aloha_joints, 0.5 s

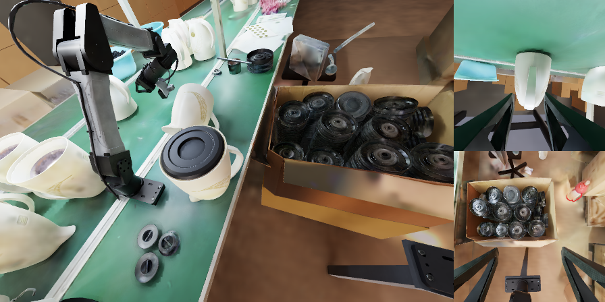R joints -14 77 98 -84 -7 -11, 275 -448 322, 48 0 -88, -1 -100 -1, 98. L joints 6 127 99 -62 -62 81, 403 592 125, -10 88 -47, -98 -18 -12, 49. Camera -87 -17 441, 53 30 -79, 28 -94 -17
[0.107, 2.221, 1.721, -1.089, -1.081, 1.416, 0.50, -0.240, 1.337, 1.717, -1.460, -0.116, -0.198, 1.00]

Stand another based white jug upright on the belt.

[-0.004, 2.129, 1.753, -1.137, -0.913, 1.108, 0.51, -0.240, 1.337, 1.717, -1.460, -0.116, -0.198, 1.00]
